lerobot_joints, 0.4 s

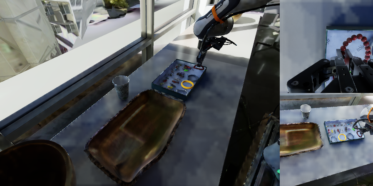R joints -18 23 -12 -113 6 137 -43, 531 -306 56, 0 -1 -100, -15 99 -1, 11. Camera 203 568 574, 54 -53 -66, -72 -69 -4
{"j1.pos": -17.9, "j2.pos": 23.3, "j3.pos": -12.4, "j4.pos": -113.4, "j5.pos": 6.2, "j6.pos": 137.4, "j7.pos": -42.9, "grip.pos": 12}

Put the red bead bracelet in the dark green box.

{"j1.pos": -18.8, "j2.pos": 27.1, "j3.pos": -11.5, "j4.pos": -111.8, "j5.pos": 7.8, "j6.pos": 139.2, "j7.pos": -46.6, "grip.pos": 0}
